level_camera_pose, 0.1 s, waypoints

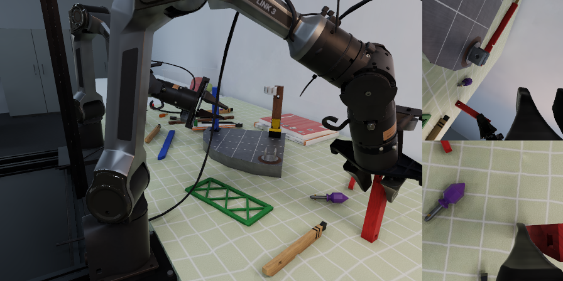R 282 236 415, 40 87 28, 57 1 -83, 35. L 30 189 743, 94 32 -12, 34 -87 35, 23. Camera 337, 0 34 94, 100 0 0
R571559354540587528557501417035 L507547436594532488534413535023

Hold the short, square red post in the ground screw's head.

R571559354542587528557500417035 L507547436594531489533413536023
